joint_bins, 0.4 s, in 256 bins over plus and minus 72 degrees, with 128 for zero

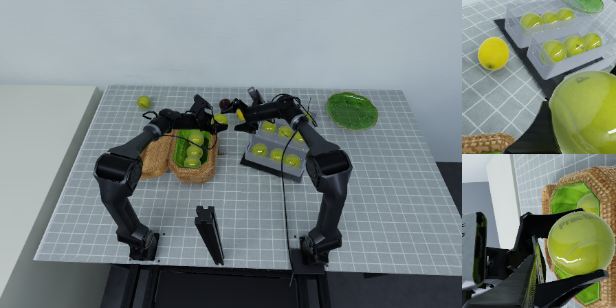R joints 16 114 -94 63 59 0, 413 4 227, 16 84 -52, -11 -51 -85, 92. L joints -13 103 -73 -71 43 77, 419 47 198, 38 -77 -52, -77 -57 28, 61. Camera -166 -21 934, 52 2 -86, 3 -100 -1

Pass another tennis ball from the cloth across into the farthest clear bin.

135 136 122 130 121 128 236 128 128 128 128 128 128 77
